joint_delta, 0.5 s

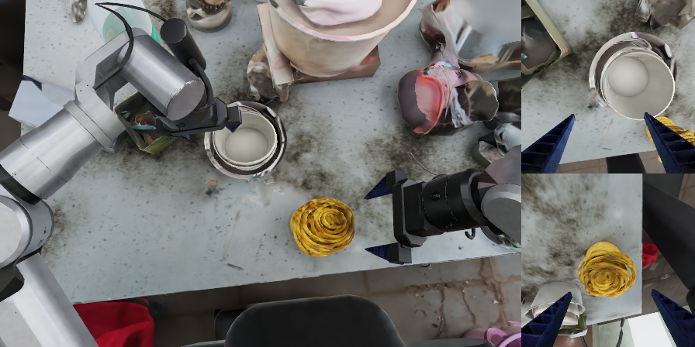R joints -4 -93 -7 -131 65 -72 -129, 234 -214 173, -4 41 -91, -97 19 13, 103. L joints -109 52 -87 -76 112 77 41, 452 89 192, 8 -13 -99, 0 -99 13, 92. Camera 193 10 914, 22 -2 -98, -10 -99 0

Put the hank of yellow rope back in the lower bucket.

R450469523491538481417500 L500500500500500500500501
